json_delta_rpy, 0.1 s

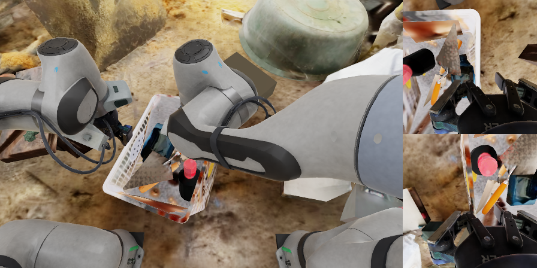R 316 15 131, 0 -4 -100, 40 92 -3, 48. L 309 280 132, -7 2 -100, 36 93 -1, 52. Camera 2 3 769, 45 3 -89, 1 -100 -3

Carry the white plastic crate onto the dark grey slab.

{"right": {"position": {"x": -0.2, "y": -0.8, "z": 0.1}, "rotation": {"roll": -0.2, "pitch": 0.0, "yaw": 0.3}}, "left": {"position": {"x": 0.0, "y": -0.4, "z": -0.7}}}
